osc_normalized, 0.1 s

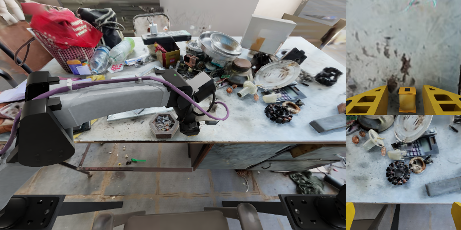R 280 -478 312, 51 0 -86, 1 -100 0, 93. L 265 -82 14, 6 -33 -94, -100 -4 -5, 31. Camera 23 -3 440, 58 0 -82, 0 -100 0

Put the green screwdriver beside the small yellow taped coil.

[0.000, 0.000, 0.000, 0.000, 0.000, 0.000, -1.00, 0.000, 0.000, 0.000, 0.000, 0.000, 0.000, 0.33]
